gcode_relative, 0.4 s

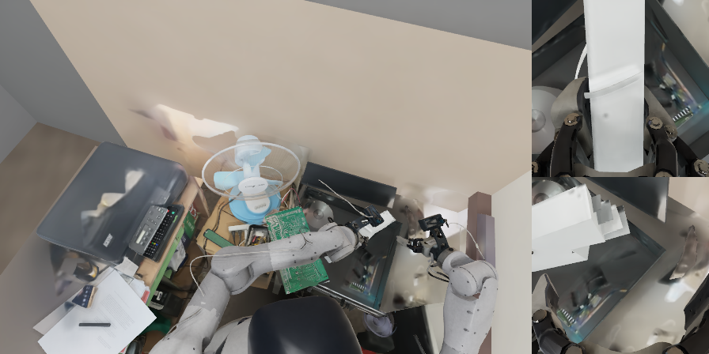R 452 -441 262, 73 33 -60, 38 -92 -5, 126. L 451 -282 212, 40 -58 -71, -83 -56 -1, 42. Camera 66 57 1293, 48 2 -88, 7 -100 2

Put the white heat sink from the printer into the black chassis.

T2 G91 G1 X2.1 Y5.8 Z-63.0 A0.0 B0.0 C0.1 S0.0
